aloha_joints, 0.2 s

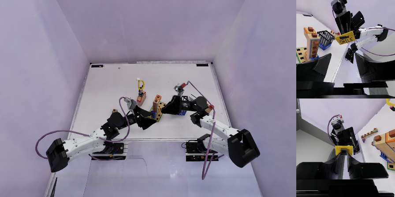R joints 27 62 24 53 -60 69, 153 -44 267, 4 99 13, 56 8 -82, 21. L joints -55 44 17 32 13 -36, 127 17 237, 36 -93 9, -79 -25 56, 81. Camera -178 27 953, 51 1 -86, 0 -100 -2
[-0.966, 0.762, 0.301, 0.558, 0.235, -0.628, 0.99, 0.473, 1.076, 0.416, 0.928, -1.040, 1.208, 0.26]

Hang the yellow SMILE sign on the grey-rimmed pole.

[-0.920, 0.815, 0.332, 0.640, 0.275, -0.849, 1.00, 0.473, 1.076, 0.416, 0.928, -1.040, 1.208, 0.00]
